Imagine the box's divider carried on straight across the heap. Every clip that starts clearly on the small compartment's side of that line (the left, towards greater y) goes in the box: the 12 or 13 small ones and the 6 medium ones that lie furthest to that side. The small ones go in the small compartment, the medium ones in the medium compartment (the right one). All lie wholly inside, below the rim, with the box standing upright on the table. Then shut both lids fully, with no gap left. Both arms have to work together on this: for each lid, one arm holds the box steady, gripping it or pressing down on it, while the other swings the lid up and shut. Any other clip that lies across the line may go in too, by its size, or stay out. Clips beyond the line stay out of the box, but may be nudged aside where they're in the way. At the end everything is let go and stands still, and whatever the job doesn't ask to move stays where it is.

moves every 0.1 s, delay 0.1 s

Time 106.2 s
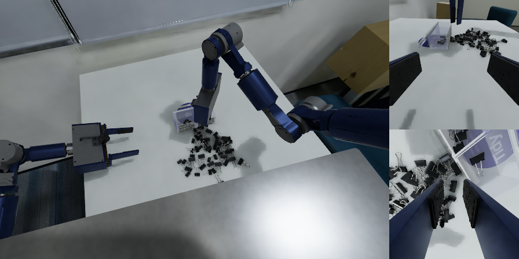C559 R514651345501600501534499594024e567605311 L452647324587535533536500407086e397632230 E486558

R497502486500510500500
R497503486500510500500
R497503487500509500500
R498503487500509500500
R498503486500509501500
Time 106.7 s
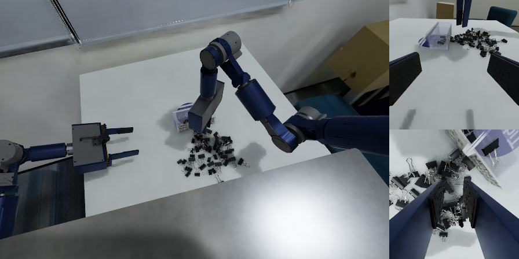C559 R513652339501600501551499586024e565610306 L452647324587535533536500407086e397632230 E486558

R497503486500510501500
R497503486500510500500
R498503486500509500500
R498503486500509500500
R497503486500509500500
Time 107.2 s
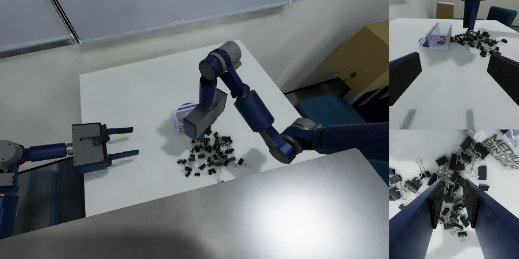C559 R512654331500600501566499576024e564614301 L452647324587535533536500407086e397632230 E486558

R497502487500509500500
R498502487500509500500
R498503486500510500500
R497503486499510500500
R497503487499509500500
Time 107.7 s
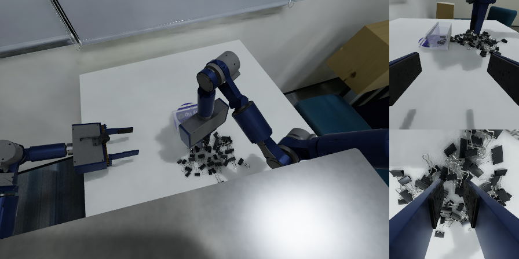C559 R511656324500600501578499562024e562617295 L452647324587535533536500407086e397632230 E486558

R497503486500509500500
R498503486500509500500
R498503486500509500500
R498503486500509500500
R497503486500510500500
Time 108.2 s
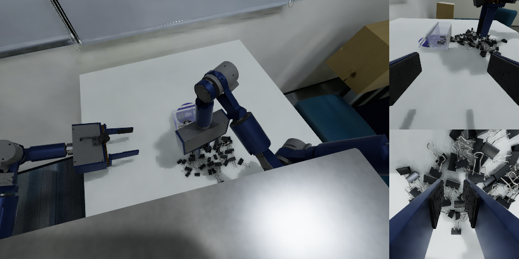C559 R509657317500600501588499548024e560620288 L452647324587535533536500407086e397632230 E486558

R497503486500510500500
R497503486500509500500
R498502487500509500500
R498502487500509500500
R498503487500509500500
